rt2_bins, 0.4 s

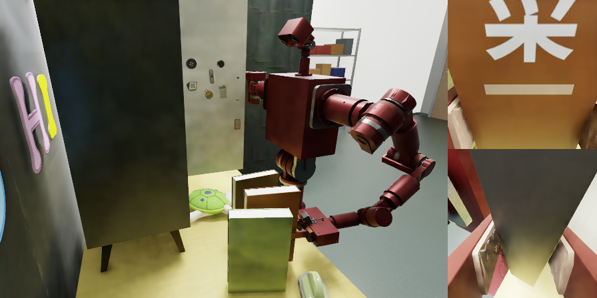R 207 -212 533, -41 79 -45, 89 46 0, 27. L 239 319 129, 98 -18 -8, -18 -98 0, 42. Camera 680 926 677, -32 -88 -34, -94 34 0

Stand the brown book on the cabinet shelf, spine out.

0 128 128 128 128 128 128 255 111 136 174 126 111 53 255
